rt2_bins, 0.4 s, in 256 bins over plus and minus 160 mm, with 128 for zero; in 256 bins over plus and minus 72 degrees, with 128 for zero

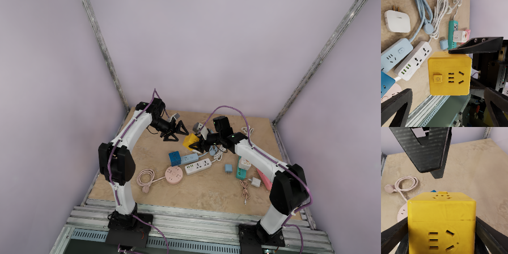R 352 46 221, 16 83 -53, 97 -22 -5, 60. L 357 108 249, -4 -79 -61, -9 -60 79, 85. Camera -90 42 871, 64 3 -77, 9 -100 3

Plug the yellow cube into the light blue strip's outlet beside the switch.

0 128 129 128 128 128 128 201 128 128 129 128 128 128 7
